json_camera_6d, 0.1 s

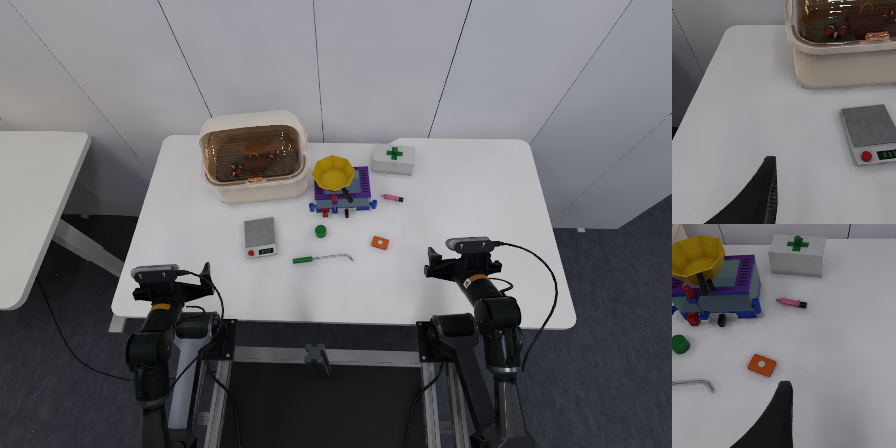R 267 65 842, -10 -43 90, 99 -6 8, 85. L -356 108 842, -9 -53 84, 100 -6 6, 99. Camera 1079, -2 -45 -89
{"right": {"position": [0.267, 0.065, 0.842], "rotation": [-0.014, -0.901, -0.433, 0.995, -0.056, 0.084], "gripper": 0.085}, "left": {"position": [-0.356, 0.108, 0.842], "rotation": [-0.017, -0.846, -0.533, 0.996, -0.061, 0.064], "gripper": 0.099}}

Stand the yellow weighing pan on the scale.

{"right": {"position": [0.238, -0.005, 0.857], "rotation": [-0.086, -0.918, -0.386, 0.984, -0.140, 0.112], "gripper": 0.074}, "left": {"position": [-0.356, 0.108, 0.842], "rotation": [-0.017, -0.846, -0.533, 0.996, -0.061, 0.064], "gripper": 0.099}}
